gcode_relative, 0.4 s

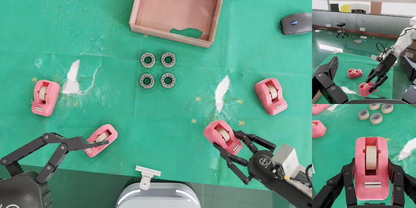R 395 -169 77, 51 70 -50, 67 -69 -27, 52. L 368 48 425, 18 -98 -8, -98 -18 2, 100. Camera 451 2 709, 5 1 -100, 1 -100 -1

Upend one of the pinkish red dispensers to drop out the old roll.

T1 G91 G1 X29.2 Y10.8 Z6.7 A23.7 B22.9 C-18.1 S34.8
